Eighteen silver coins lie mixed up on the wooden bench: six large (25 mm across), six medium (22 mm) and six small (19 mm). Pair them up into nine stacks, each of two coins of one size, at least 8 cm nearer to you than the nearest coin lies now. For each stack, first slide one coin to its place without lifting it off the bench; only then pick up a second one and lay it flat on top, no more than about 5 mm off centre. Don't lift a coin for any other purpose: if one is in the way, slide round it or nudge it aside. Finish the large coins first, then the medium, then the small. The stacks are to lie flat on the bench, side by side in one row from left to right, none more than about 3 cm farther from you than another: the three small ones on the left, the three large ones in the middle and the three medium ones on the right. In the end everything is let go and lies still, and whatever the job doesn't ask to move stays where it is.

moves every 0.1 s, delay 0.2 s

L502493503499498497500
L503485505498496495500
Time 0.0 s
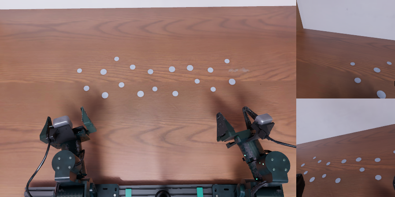C571 R549683304467506594589534529096 L423684303470510595595500530096

L505486513493491488491
L504481518491485482491
L504489523487480478489
L503494524486476475492
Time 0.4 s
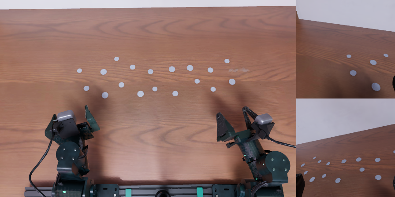C571 R549683304467506594589534529096 L427686306471524593595499530090

L504497525487474474489
L507497528489474473492
L510499530490474473489
L513504532490475472492
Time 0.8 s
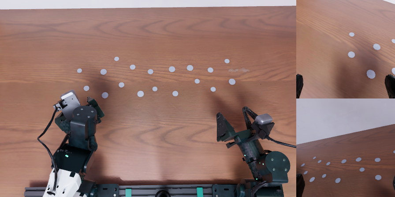C571 R549683304467506594589534529096 L430692313462560571585492552073

L516508533489476472489
L517513533488477471493
L516518533487477471489
L517521533486477472492
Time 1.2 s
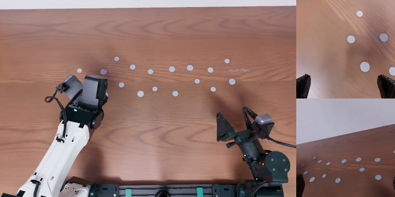C571 R549683304467506594589534529096 L434698321465582545568490573059

L519525533484478472489
L520528533483478472493
L518526530486480475492
L516523526488482478494
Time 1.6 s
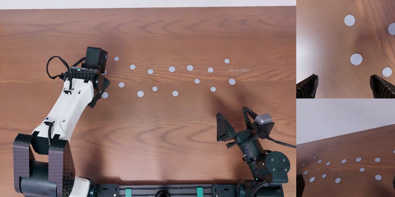C571 R549683304467506594589534529096 L439708329481597517548494588045

L513515520492487483495
L509509517495490488500
L505508510498493492500
L502510505499495496500
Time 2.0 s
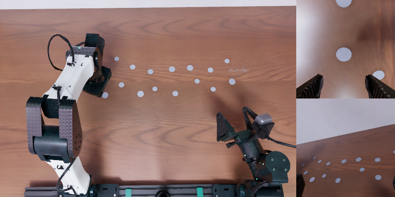C571 R549683304467506594589534529096 L443715334497600502535500594038

L499512500498496498500
L498515497497496499500
L497515497498496499500
L497513498498497500500
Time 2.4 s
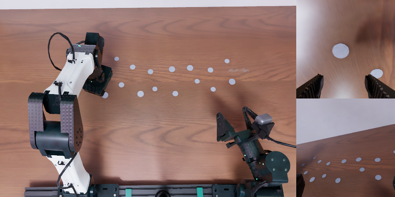C571 R549683304467506594589534529096 L444717334500600500533500594038

L497509499498497500500
L497507500499497500500
L497507500499497500500
L497507500499497500500
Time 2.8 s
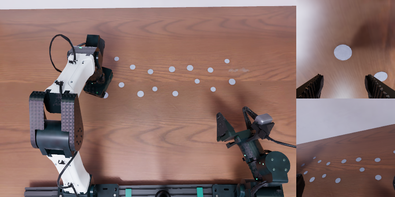C571 R549683304467506594589534529096 L444718334500600499533501594038

L497506501499497500500
L497506501499497500500
L497506501499497500500
L497506501
L497506501
L497505501
L498503501
L499501501
hold
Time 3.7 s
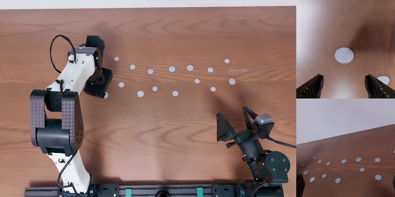C571 R549683304467506594589534529096 L443720333500600498531502595038

hold
L494503501
L488505501
L486510500
L487514499
